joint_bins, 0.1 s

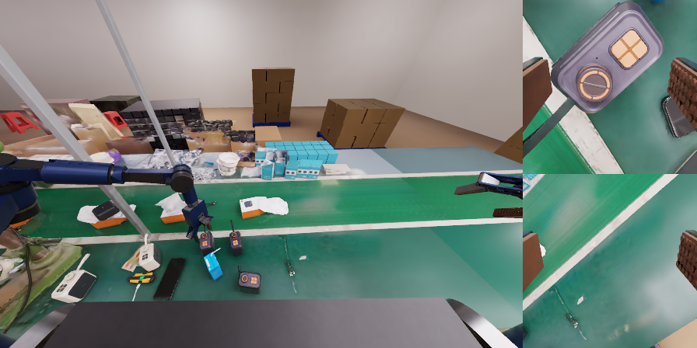R joints 99 -44 -150 -58 -146 -84, 248 -512 493, 57 -3 -82, -53 -78 -34, 75. L joints 9 45 -99 -100 70 51, 379 263 123, -17 -5 -98, -90 42 13, 67. Torso joints 119. Base. Camera 19 1 760, 79 -1 -62, -1 -100 0

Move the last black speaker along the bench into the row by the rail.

128 128 128 128 128 128 253 128 128 128 128 128 165 231 128 128 128 128
